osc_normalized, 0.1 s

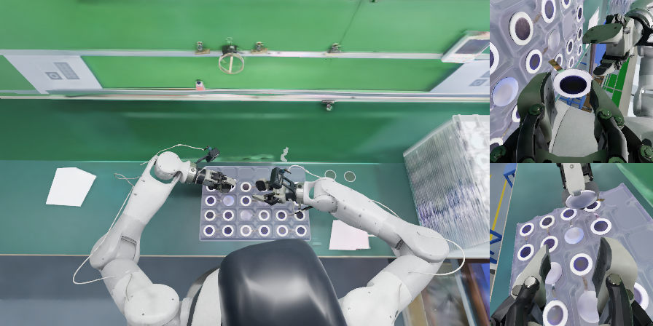R 392 -6 113, 13 96 -25, 94 -20 -27, 46. L 418 81 111, -11 -91 -41, -1 -41 91, 36. Camera 70 37 1108, 40 0 -92, 0 -100 0

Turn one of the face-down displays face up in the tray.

[-0.001, -0.017, -0.021, -0.096, 0.045, -0.042, 0.27, 0.032, 0.038, -0.019, 0.102, -0.040, -0.036, 0.60]
